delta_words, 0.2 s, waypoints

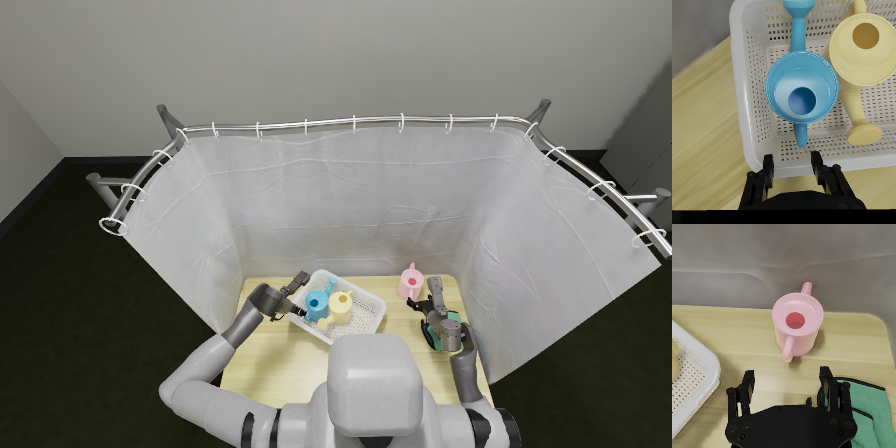R 292 1069 555, -11 60 79, 99 1 13, 72. L -170 1103 533, 22 91 34, 84 0 -54, 42. Camera 1265, -2 75 66, 100 2 0

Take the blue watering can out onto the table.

L right 7 down 6 near 2 tipnear 1 cw 1 tipleft 1 close 1
